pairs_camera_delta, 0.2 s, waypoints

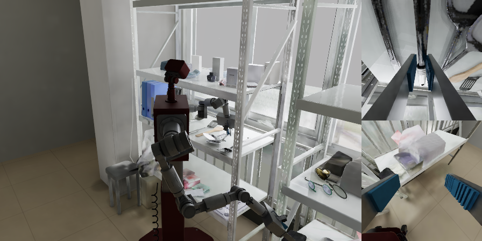R 501 526 1274, 74 63 23, 1 33 -95, 74. L 350 95 1954, 21 77 60, -82 -19 54, 15. Base. Head 50 46. Camera 825, 0 -94 -34

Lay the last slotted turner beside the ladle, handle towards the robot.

R: position x=+0 y=+0 z=+0 | L: grip=-15 | base forward=+0 left=+0 turn_left=+0.0
